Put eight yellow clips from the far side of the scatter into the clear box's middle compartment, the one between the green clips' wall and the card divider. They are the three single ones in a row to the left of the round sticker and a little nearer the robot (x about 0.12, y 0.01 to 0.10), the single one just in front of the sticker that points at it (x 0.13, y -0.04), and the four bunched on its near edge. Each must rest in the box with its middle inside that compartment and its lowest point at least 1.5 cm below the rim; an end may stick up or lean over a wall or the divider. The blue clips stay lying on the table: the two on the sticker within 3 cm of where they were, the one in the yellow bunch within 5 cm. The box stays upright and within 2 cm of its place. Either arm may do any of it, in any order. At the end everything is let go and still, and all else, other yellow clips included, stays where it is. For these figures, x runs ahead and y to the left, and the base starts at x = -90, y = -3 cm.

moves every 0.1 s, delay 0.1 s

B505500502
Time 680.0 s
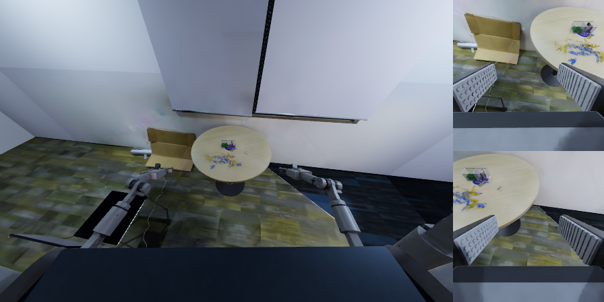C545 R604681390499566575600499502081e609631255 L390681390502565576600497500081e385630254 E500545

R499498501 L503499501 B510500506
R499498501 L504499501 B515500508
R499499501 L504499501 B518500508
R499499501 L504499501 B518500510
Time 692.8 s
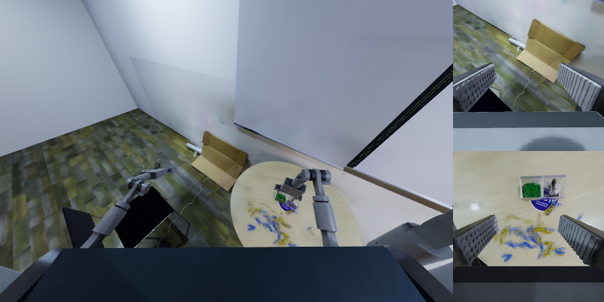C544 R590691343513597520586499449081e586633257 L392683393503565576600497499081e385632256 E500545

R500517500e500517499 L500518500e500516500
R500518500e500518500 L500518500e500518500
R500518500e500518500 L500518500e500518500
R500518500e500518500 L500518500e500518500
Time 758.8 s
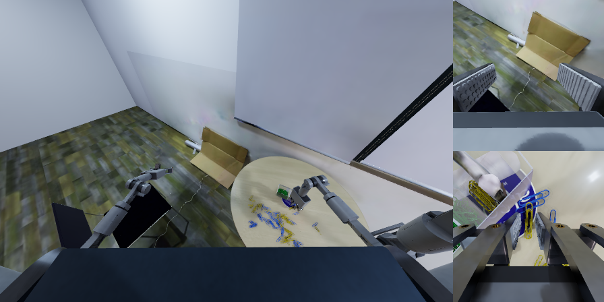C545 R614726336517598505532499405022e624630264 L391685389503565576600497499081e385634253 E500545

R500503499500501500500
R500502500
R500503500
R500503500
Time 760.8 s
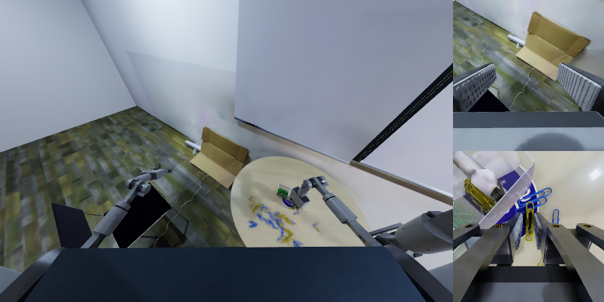C545 R614727336516599505531500405013e623630264 L391685389503565576600497499081e385634253 E500545

R500501500500499500495
R500500500500499500495
R500500500500500500495
R500501500500500500495
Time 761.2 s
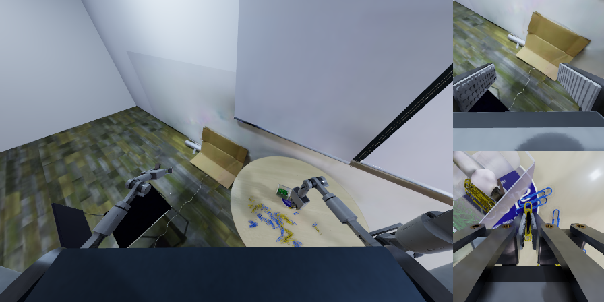C545 R614727336516599506532500405008e623630264 L391685389503565576600497499081e385634253 E500545

R500500501500500500495
R500500500500500500495
R500501500500500500509
hold
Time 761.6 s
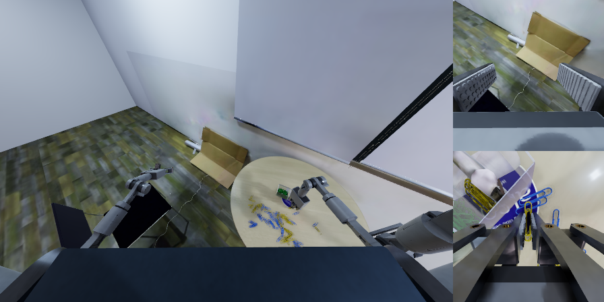C545 R614727336516599506532500405008e623630264 L391685389503565576600497499081e385634253 E500545

R500493500
R499486500
R500484501
R500484501
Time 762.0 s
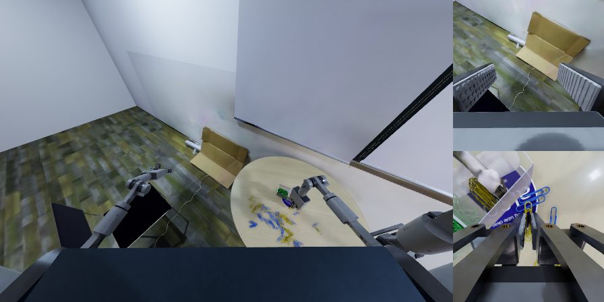C545 R613723336516599505532500405008e623630264 L391685389503565576600497499081e385634253 E500545

R500491501
R500498501
hold
hold
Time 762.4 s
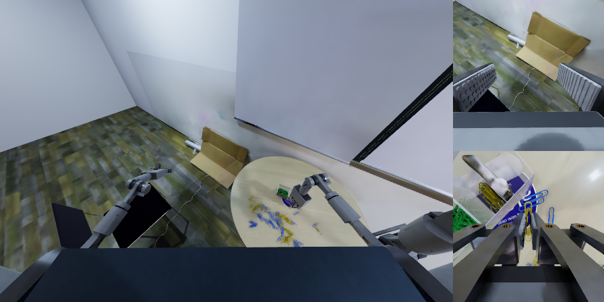C545 R613721336516599506532500405008e625629264 L391685389503565576600497499081e385634253 E500545

R500491501
R500482501
R500474501
R500467501
R501475504502497498500
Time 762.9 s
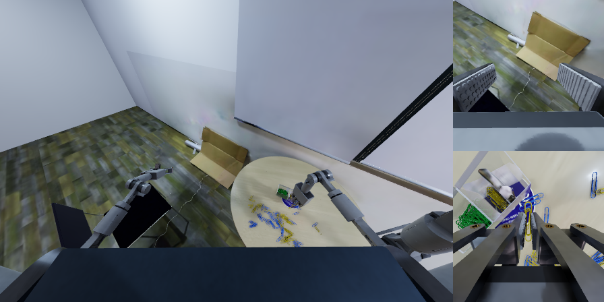C545 R613710336516599505532500405008e627628264 L391685389503565576600497499081e385634253 E500545

R502484507503494496500
R502492514507485492500
R502497521511478487500
R502499522513473484500
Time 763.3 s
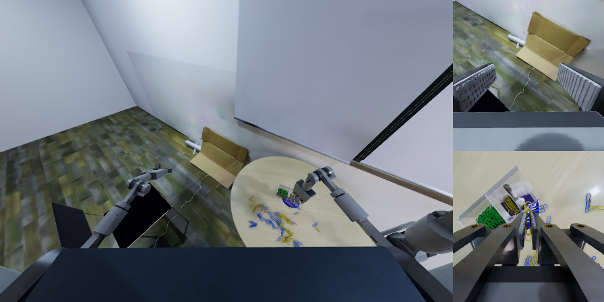C545 R615705342526595519550504413008e631627262 L391685389503565576600497499081e385634253 E500545

R502499524514470483500
R503500522514472483500
R503501518512475484500e511497481
R502507511508482489500
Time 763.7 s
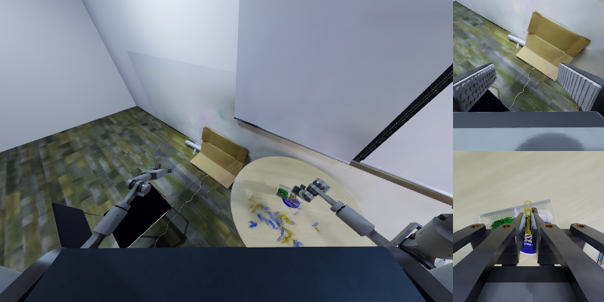C545 R616704352533581549579504439008e635626257 L391685389503565576600497499081e385634253 E500545

R502513506505489494500
R501518502502495497500
R500521499
R500521500
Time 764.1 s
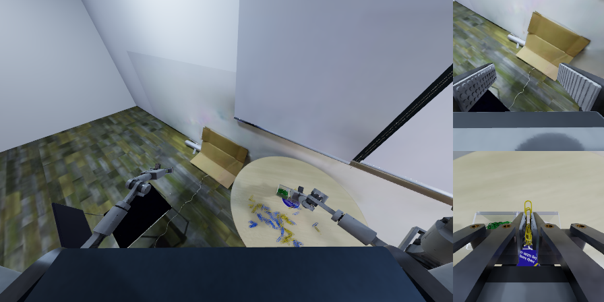C545 R618711354533574559588499452008e635626254 L391685389503565576600497499081e385634253 E500545

R499521500
R500514500
R499508500
R500504500
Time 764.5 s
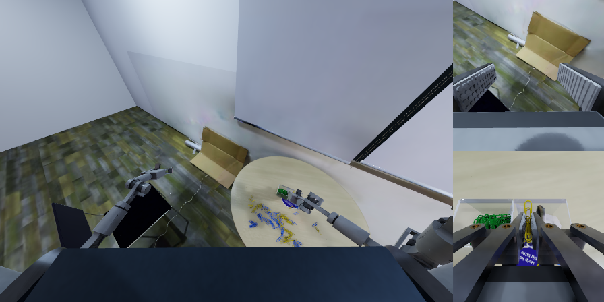C545 R618717354533574558588499452008e633627254 L391685389503565576600497499081e385634253 E500545

R500501500
hold
hold
R499500500500500500514
R499500500500500500505
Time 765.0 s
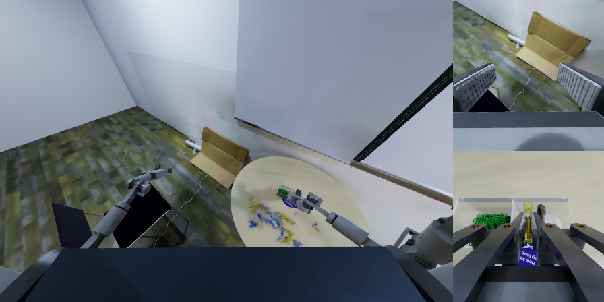C545 R618718354533574559588499452010e632627254 L391685389503565576600497499081e385634253 E500545

hold
hold
hold
hold
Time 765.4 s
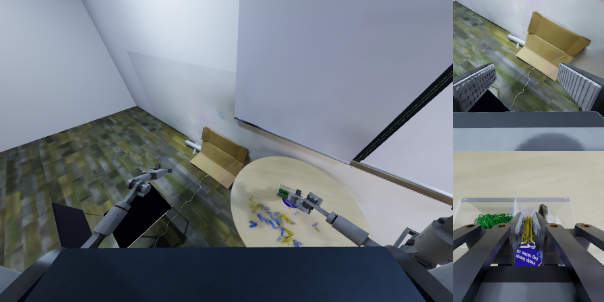C545 R617718354533574559588499452014e633627254 L391685389503565576600497499081e385634253 E500545

R500493500
R500486500
R500480501
R501476500
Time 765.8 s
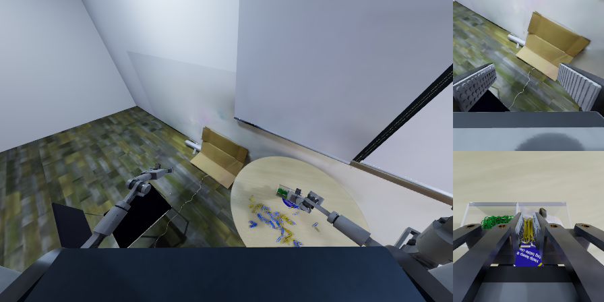C545 R616714355532574559588500452014e633626254 L391685389503565576600497499081e385634253 E500545

R499484496497506504500
R497493492495511507500
R495497487492519511510
R492500482489526515510
